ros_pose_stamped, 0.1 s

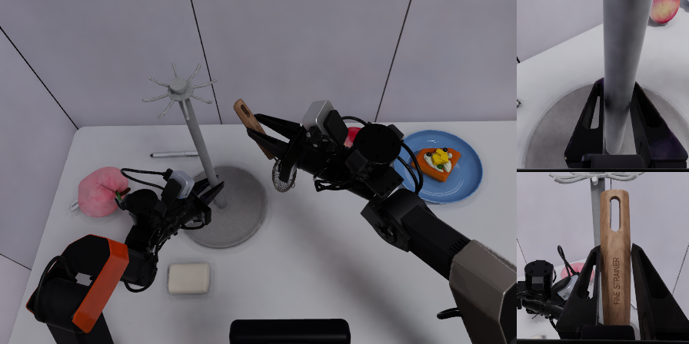R 368 45 373, 45 88 12, 89 -45 -3, 23. L 413 151 111, 72 -66 -21, -67 -74 0, 18. Camera -4 -5 883, 49 8 -87, 2 -100 -8
right_pose: {position: {x: 0.3682, y: 0.0452, z: 0.3727}, orientation: {x: -0.571, y: -0.338, z: -0.632, w: 0.400}}
right_gripper: {position: 0.0235}
left_pose: {position: {x: 0.4129, y: 0.1511, z: 0.1112}, orientation: {x: 0.724, y: -0.280, z: 0.588, w: 0.227}}
left_gripper: {position: 0.0185}

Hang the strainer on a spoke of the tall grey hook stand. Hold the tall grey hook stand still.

right_pose: {position: {x: 0.3675, y: 0.0589, z: 0.3892}, orientation: {x: -0.545, y: -0.325, z: -0.652, w: 0.416}}
right_gripper: {position: 0.0000}
left_pose: {position: {x: 0.4127, y: 0.1513, z: 0.1112}, orientation: {x: 0.724, y: -0.280, z: 0.588, w: 0.226}}
left_gripper: {position: 0.0000}
